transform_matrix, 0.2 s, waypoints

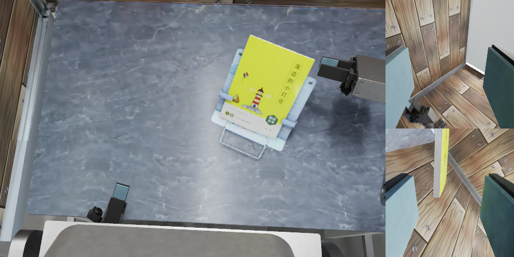R 497 -306 197, 28 95 -12, -75 30 59, 40. L 169 154 177, 71 -28 65, -68 -3 73, 46. Camera 62 -11 957, 33 2 -94, 5 -100 0
right matrix: -0.596 -0.752 0.281 0.497 0.071 0.299 0.952 -0.306 -0.799 0.588 -0.124 0.197; gripper: 0.040
left matrix: 0.186 -0.683 0.706 0.169 0.960 -0.028 -0.280 0.154 0.211 0.730 0.650 0.177; gripper: 0.046

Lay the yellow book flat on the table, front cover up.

right matrix: -0.596 -0.752 0.283 0.497 0.073 0.301 0.951 -0.308 -0.800 0.587 -0.124 0.198
left matrix: 0.187 -0.683 0.706 0.169 0.960 -0.027 -0.280 0.154 0.210 0.730 0.650 0.177
